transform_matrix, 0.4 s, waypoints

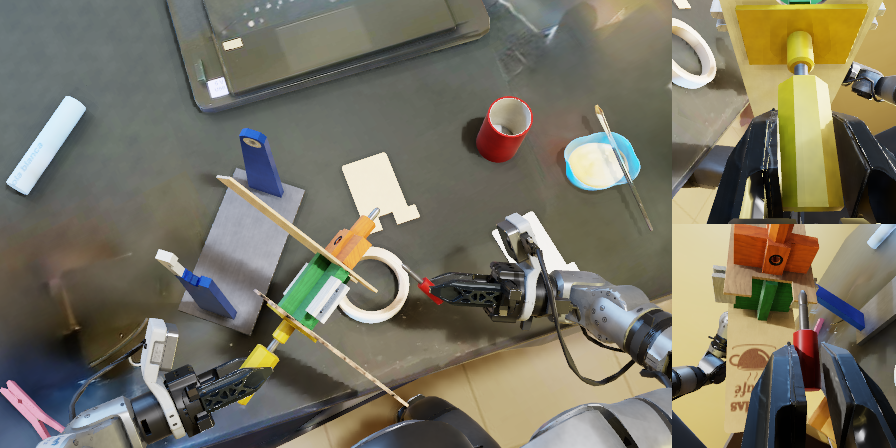R 206 -158 138, 52 84 14, 51 -17 -84, 13. L 218 59 172, -8 -99 -14, -48 -9 87, 26. Camera 96 35 979, 26 -15 -95, -49 -87 0
right matrix: 0.686 0.505 0.523 0.206 -0.512 -0.175 0.841 -0.158 0.516 -0.845 0.139 0.138; gripper: 0.013
left matrix: 0.874 -0.479 -0.076 0.218 -0.134 -0.087 -0.987 0.059 0.467 0.873 -0.140 0.172; gripper: 0.026

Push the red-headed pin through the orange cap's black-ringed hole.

right matrix: 0.711 0.515 0.479 0.215 -0.529 -0.056 0.847 -0.130 0.463 -0.855 0.233 0.152; gripper: 0.000
left matrix: 0.875 -0.478 -0.076 0.218 -0.133 -0.086 -0.987 0.059 0.465 0.874 -0.139 0.172; gripper: 0.000
